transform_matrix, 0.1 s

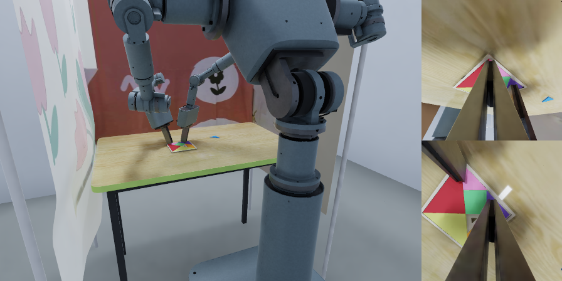R 526 126 24, 12 18 -98, 73 -68 -3, 0. L 534 200 22, -23 -25 -94, 72 -69 1, 0. Camera -698 445 448, 88 -34 -32, -36 -93 0
right matrix: 0.674 0.729 0.121 0.526 0.708 -0.684 0.176 0.126 0.211 -0.033 -0.977 0.024; gripper: 0.000
left matrix: 0.654 0.720 -0.233 0.534 0.674 -0.694 -0.252 0.200 -0.343 0.008 -0.939 0.022; gripper: 0.000

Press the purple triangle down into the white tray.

right matrix: 0.680 0.723 0.119 0.525 0.702 -0.690 0.180 0.127 0.212 -0.039 -0.977 0.022
left matrix: 0.654 0.720 -0.233 0.534 0.674 -0.694 -0.252 0.200 -0.343 0.007 -0.939 0.022
